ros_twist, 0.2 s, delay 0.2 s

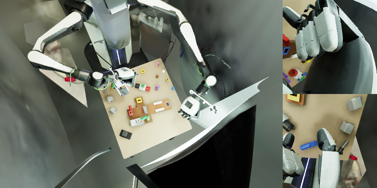R 335 -53 114, -9 -10 -99, 25 -97 7, 46, tips 42 109 67, 46 38 74, 22 75 5, 35 74 -9, 46 75 -28. L 604 240 60, -16 -9 -98, 39 -92 2, 34, tips 39 -104 73, 39 -44 75, 22 -73 14, 36 -74 -2, 51 -73 -16. Camera 766 -135 1452, -26 10 -96, 37 93 0

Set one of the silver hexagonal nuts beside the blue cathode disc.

right_twist: {linear: {x: -0.003, y: -0.067, z: -0.012}, angular: {x: -0.28, y: 0.41, z: -0.46}}
right_gripper: {position: 0.052}
right_thumb: {thumb_x: 0.000, thumb_y: 0.000, thumb_z: 0.000}
right_index: {index_x: 0.000, index_y: 0.000, index_z: 0.000}
right_middle: {middle_x: 0.000, middle_y: 0.000, middle_z: 0.000}
right_ring: {ring_x: 0.000, ring_y: 0.000, ring_z: 0.000}
right_little: {little_x: 0.000, little_y: 0.000, little_z: 0.000}
left_twist: {linear: {x: 0.000, y: 0.000, z: 0.000}, angular: {x: 0.00, y: 0.00, z: 0.00}}
left_gripper: {position: 0.032}
left_thumb: {thumb_x: 0.000, thumb_y: 0.000, thumb_z: 0.000}
left_index: {index_x: 0.000, index_y: 0.000, index_z: 0.000}
left_middle: {middle_x: 0.000, middle_y: 0.000, middle_z: 0.000}
left_ring: {ring_x: 0.000, ring_y: 0.000, ring_z: 0.000}
left_little: {little_x: 0.000, little_y: 0.000, little_z: 0.000}
